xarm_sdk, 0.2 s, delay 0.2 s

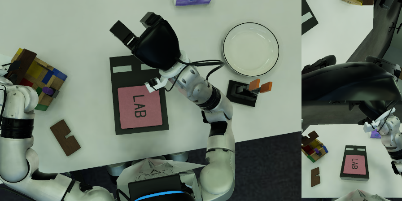R 364 11 288, 53 60 -60, 21 59 78, 55, tips -32 53 130, -33 116 124, -56 44 53. L 351 330 165, 24 -30 -92, 67 74 -7, 7, tips 20 76 119, 26 95 121, 53 41 49. Camera 154 -9 780, 12 -2 -99, -16 -99 0
right.set_servo_cartesian([364.2, 11.0, 288.3, 127.8, 10.8, 147.1])
right.set_gripper_position(489)
right.move_thumb(-31.6, 52.8, 130.1)
right.move_index(-32.5, 116.1, 124.5)
right.move_middle(-56.1, 43.9, 53.1)
left.set_servo_cartesian([351.1, 330.3, 164.7, -175.9, 22.2, 139.4])
left.set_gripper_position(65)
left.move_thumb(20.2, 76.3, 119.1)
left.move_index(25.9, 95.0, 121.3)
left.move_middle(52.7, 40.5, 48.8)

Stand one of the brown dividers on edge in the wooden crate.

right.set_servo_cartesian([364.2, 11.0, 288.3, 127.7, 10.8, 147.0])
right.set_gripper_position(544)
right.move_thumb(-31.5, 53.4, 130.0)
right.move_index(-32.4, 115.4, 124.4)
left.set_servo_cartesian([344.3, 347.7, 152.4, -179.0, 21.0, 140.6])
left.set_gripper_position(0)
left.move_index(25.9, 95.2, 121.4)
